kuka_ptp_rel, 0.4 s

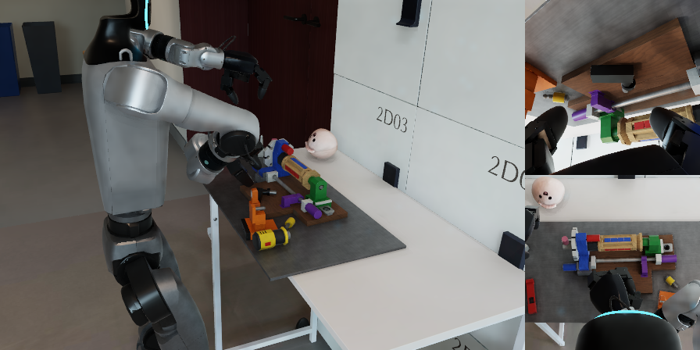R joints -69 -9 128 -3 -92 88 60, 260 19 78, 54 -33 -78, 54 84 2, 74, tips -20 40 128, -21 125 126, -50 44 59. L joints -55 87 -60 -32 0 45 -3, 321 213 199, 16 -4 -99, 95 -25 17, 50, tips 13 53 125, 14 112 132, 46 41 54. Camera -90 -920 514, 34 85 -40, 93 -37 1

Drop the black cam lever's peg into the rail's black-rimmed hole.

R: PTP_REL {A1 7.49, A2 1.25, A3 -2.32, A4 6.88, A5 -3.45, A6 -6.42, A7 -3.82}
R: GRIP(80.4)
L: GRIP(55.8)
